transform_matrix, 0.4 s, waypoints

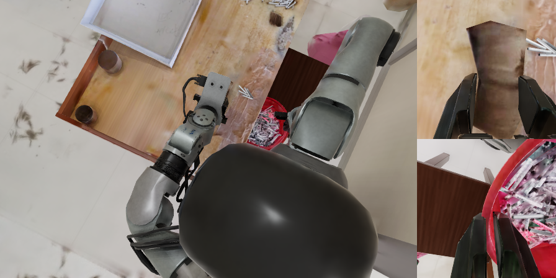R -15 -237 -57, 7 2 -100, 93 36 7, 5. L 186 -195 35, 8 -67 -73, -99 -13 1, 34. Camera 106 4 704, 7 -14 -99, -88 -47 0
right matrix: -0.359 0.931 0.068 -0.015 0.933 0.359 0.023 -0.237 -0.003 0.072 -0.997 -0.057; gripper: 0.005
left matrix: 0.097 -0.992 0.082 0.186 -0.728 -0.127 -0.674 -0.195 0.679 0.006 -0.734 0.035; gripper: 0.034

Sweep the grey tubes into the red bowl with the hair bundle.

right gripper: 0.000
left matrix: 0.091 -0.993 0.075 0.246 -0.728 -0.117 -0.675 -0.191 0.679 0.007 -0.734 0.036; gripper: 0.000
